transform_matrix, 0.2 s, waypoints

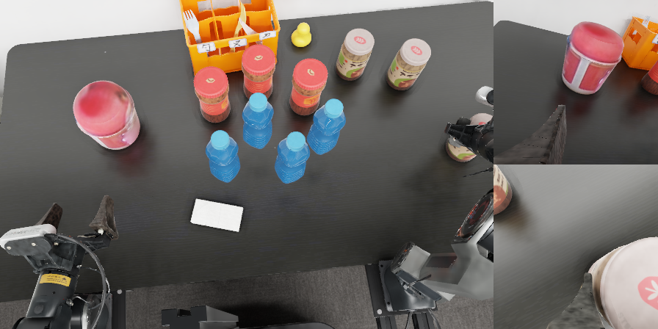R 255 -488 74, 46 -25 -85, -47 -88 1, 63. L 175 276 142, 94 -14 -32, -5 -96 28, 100. Camera -46 -5 895, 34 -2 -94, -11 -99 -1
right matrix: 0.750 -0.473 0.462 0.255 -0.399 -0.881 -0.254 -0.488 0.528 0.006 -0.849 0.074; gripper: 0.063
left matrix: 0.349 -0.053 0.936 0.175 0.241 -0.960 -0.144 0.276 0.906 0.275 -0.322 0.142; gripper: 0.100

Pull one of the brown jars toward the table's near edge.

right matrix: 0.750 -0.479 0.456 0.249 -0.408 -0.878 -0.249 -0.486 0.520 0.001 -0.854 0.073; gripper: 0.048
